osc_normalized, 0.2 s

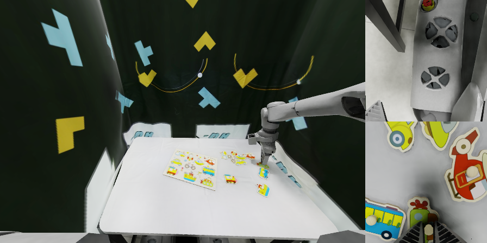R 359 -496 22, -8 -20 -98, 94 -34 0, 10. L -117 216 -151, 24 -1 -97, 12 -99 4, 119. Base. Camera -118 24 598, 86 -1 -51, -1 -100 1

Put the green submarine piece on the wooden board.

[0.000, 0.006, 0.007, 0.000, 0.000, 0.000, 0.96, 0.000, 0.000, 0.000, 0.000, 0.000, 0.000, -0.99, 0.000, 0.000, 0.000]
